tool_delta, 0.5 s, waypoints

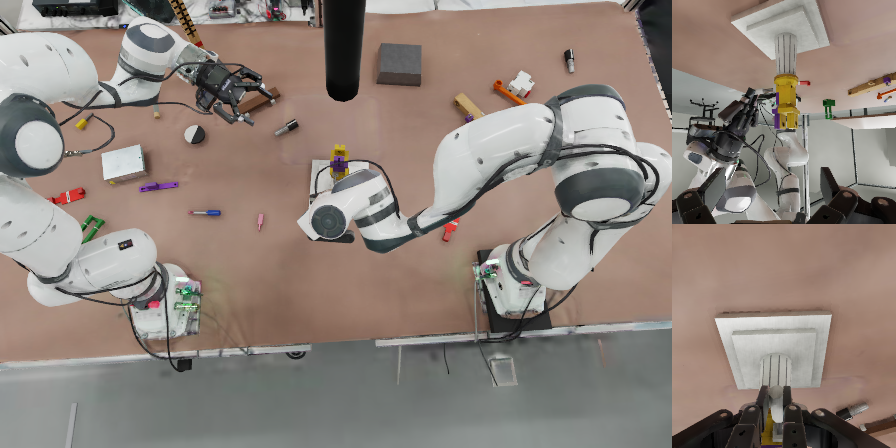R -8 999 387, 3 86 50, -100 0 5, 13. L -191 846 566, 84 32 -44, 46 1 89, 84. Camera 1164, 0 96 29, 100 0 0

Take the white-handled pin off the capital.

R525496482501500501487 L500500500500500500501
